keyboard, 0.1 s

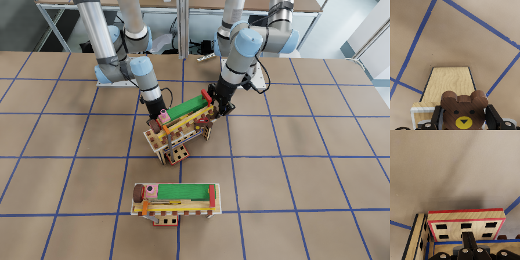R -105 736 414, 24 88 -40, 85 1 53, 0. L 106 617 446, -21 97 -14, 53 0 -85, 53. Camera 809, 4 87 50, 100 -4 0

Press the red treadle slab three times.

L> z25
